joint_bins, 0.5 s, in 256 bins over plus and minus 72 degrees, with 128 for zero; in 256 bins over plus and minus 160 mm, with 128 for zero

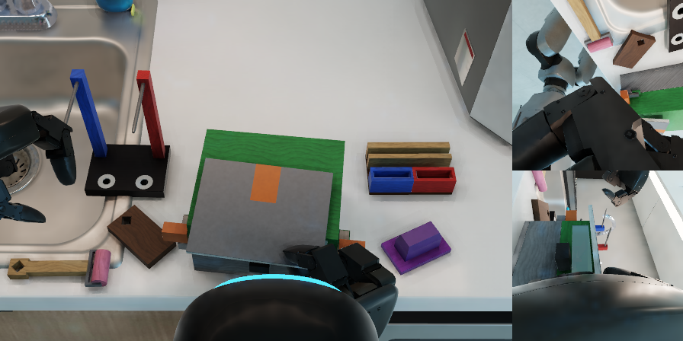R joints 4 -2 24 4 -70 -14 -78, 265 -14 101, 63 77 13, -9 -10 99, 6, tips -42 80 117, -35 93 113, -61 44 48. L joints -29 67 1 3 4 9 -59, 296 231 150, -27 -59 -77, 91 -41 -1, 42, tips 40 61 123, 43 110 118, 60 45 48. Camera -114 -2 757, 59 3 -81, 4 -100 -2

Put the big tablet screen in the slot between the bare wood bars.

132 124 123 106 139 129 151 0 128 128 128 128 128 128 128 128 128 128 128 128 128 128 128 128 123 128 128 128 128 128 128 128 128 128
